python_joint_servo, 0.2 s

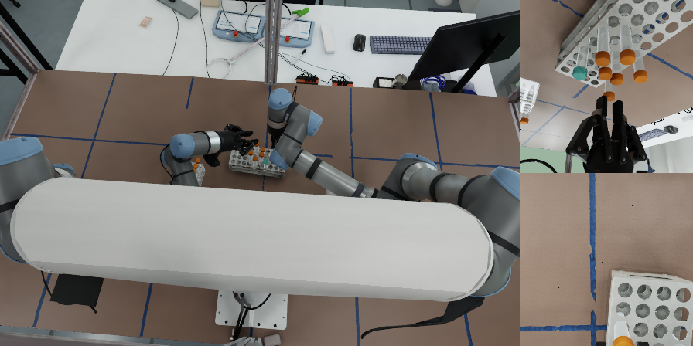R joints 41 -34 76 -94 118 150, 559 -44 145, -1 2 -100, -100 1 1, 29. L joints -34 -119 -101 -148 -95 -204, 505 45 273, 47 -69 -54, 83 56 0, 36. Camera -151 -27 1394, 42 3 -91, 7 -100 0
right.servo_j([0.708, -0.585, 1.330, -1.641, 2.058, 2.617])
right.gripper.move(0.029)
left.servo_j([-0.600, -2.076, -1.760, -2.590, -1.650, -3.561])
left.gripper.move(0.036)

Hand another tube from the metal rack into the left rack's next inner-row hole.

right.servo_j([0.701, -0.584, 1.321, -1.638, 2.053, 2.619])
